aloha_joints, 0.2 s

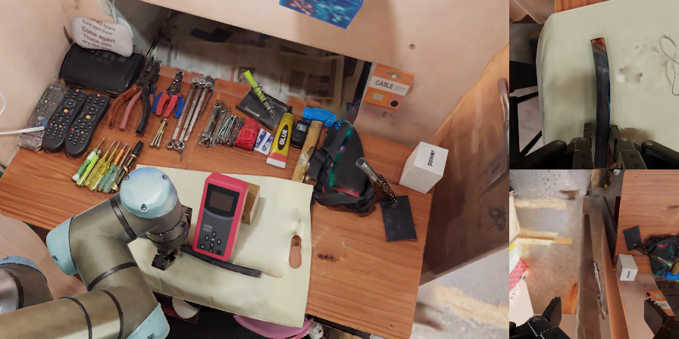R joints 45 -128 111 -94 -69 -41, 371 -355 434, 49 2 -87, -3 100 1, 87. L joints 51 -98 151 -143 -91 53, 295 239 18, -1 0 -100, 100 -3 -1, 21. Camera 131 18 909, 39 13 -91, 31 -95 0
[0.886, -1.710, 2.634, -2.494, -1.583, 0.930, 0.24, 0.793, -2.232, 1.934, -1.647, -1.213, -0.716, 0.99]

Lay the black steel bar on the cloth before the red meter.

[0.892, -1.696, 2.630, -2.505, -1.583, 0.937, 0.00, 0.793, -2.232, 1.934, -1.647, -1.213, -0.716, 0.99]
